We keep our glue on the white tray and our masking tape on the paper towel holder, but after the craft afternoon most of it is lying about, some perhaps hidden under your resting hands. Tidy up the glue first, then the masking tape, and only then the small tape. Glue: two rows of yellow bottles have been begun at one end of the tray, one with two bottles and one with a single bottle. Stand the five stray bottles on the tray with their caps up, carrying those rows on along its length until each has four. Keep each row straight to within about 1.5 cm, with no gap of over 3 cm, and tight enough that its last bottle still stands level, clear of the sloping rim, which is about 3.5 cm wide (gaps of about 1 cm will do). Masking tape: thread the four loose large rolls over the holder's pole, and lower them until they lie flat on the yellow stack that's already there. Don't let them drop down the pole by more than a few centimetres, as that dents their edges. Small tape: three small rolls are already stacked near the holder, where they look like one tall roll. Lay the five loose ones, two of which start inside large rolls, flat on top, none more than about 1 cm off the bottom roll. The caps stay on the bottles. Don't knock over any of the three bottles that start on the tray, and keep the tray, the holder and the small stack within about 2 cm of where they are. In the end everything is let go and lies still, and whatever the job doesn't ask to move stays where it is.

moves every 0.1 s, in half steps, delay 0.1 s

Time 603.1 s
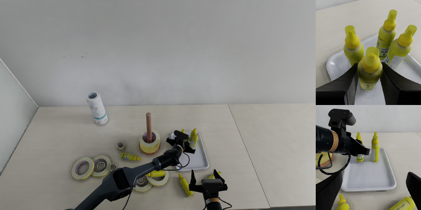C548 R557699324499527596600500502101 L543718376538558572589499455032

L503516501
L501514502500500500524
L501508502500500500524
L498506501500500500520
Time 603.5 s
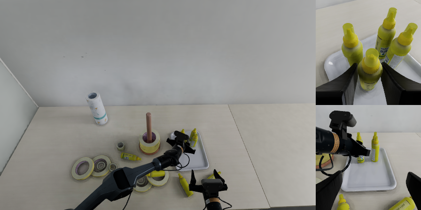C548 R557699324499527596600500502101 L543719376538557572589498454052

L498508501
L497508499
L497508499
L497508499
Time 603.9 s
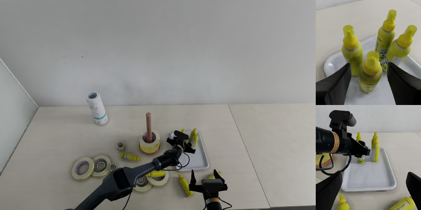C548 R557699324499527596600500502101 L543719376539557572589498454054

L497506499
L499504498
hold
hold
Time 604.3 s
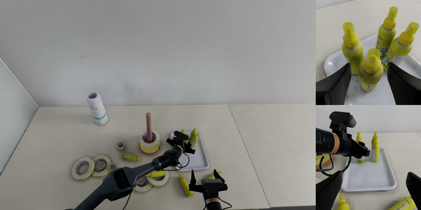C548 R557699324499527596600500502101 L543720376539557572589498454054

hold
L493490488
L486480476
L470448450499502503500
L459412431499504503500
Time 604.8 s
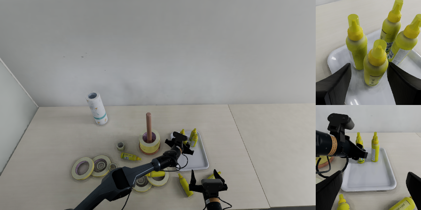C548 R557699324499527596600500502101 L539720374535560572590500455054

L440406426500514516500
L422418429499524531500
L405450445498530545500
L398474454493532550500
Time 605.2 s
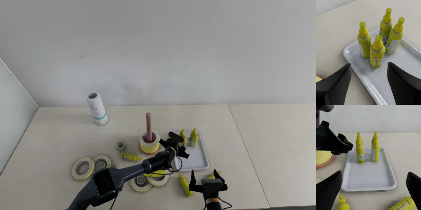C548 R557699324499527596600500502101 L528706362536565567583511445054

L394486465492532551500
L391490469492532551500
L389492470489536550500
L388494468487538551500
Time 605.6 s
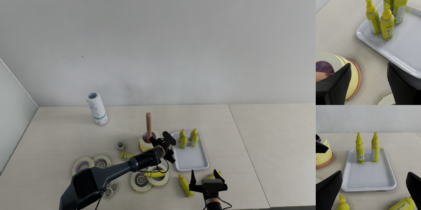C548 R557699324499527596600500502101 L511704358528577558565530430054

L377500468484546553500
L366506465479550557500
L362516467475556558500
L363524469472558557500
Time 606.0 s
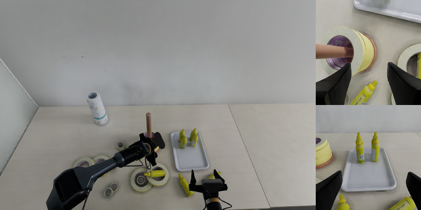C548 R557699324499527596600500502101 L490705353515589544533537413054

L378538479467560553500
L390548488466560549500
L421562503467554539500
L450576512468546534500
